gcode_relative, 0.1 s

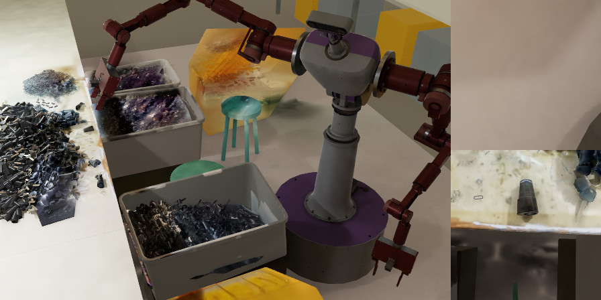R 662 -817 141, 37 -31 -88, -53 -84 7, 92. L 301 391 -466, 24 -1 -97, 1 -100 1, 92. Base. Camera 1764 611 1077, -67 -48 -56, -58 82 0

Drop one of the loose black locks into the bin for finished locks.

M100 (base) 2.9 -0.8 0.2
